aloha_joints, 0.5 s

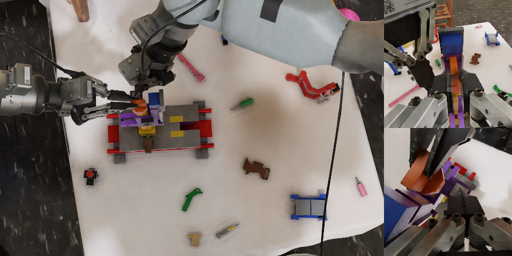R joints 9 67 -59 70 18 -16 -67, 478 44 204, -16 40 -90, 92 40 1, 0. L joints 13 -45 37 -73 -38 -8 70, 446 55 251, -16 -85 -50, -98 19 -1, 8. Camera 107 33 1359, 23 -6 -97, -25 -97 0
[0.224, -0.783, 0.649, -1.278, -0.659, -0.143, 1.221, 0.08, 0.152, 1.167, -1.022, 1.220, 0.305, -0.280, -1.178, 0.00]

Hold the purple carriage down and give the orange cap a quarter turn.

[0.204, -0.784, 0.700, -1.269, -0.682, -0.166, 1.199, 0.00, 0.148, 1.167, -1.030, 1.217, 0.301, -0.283, -1.180, 0.00]
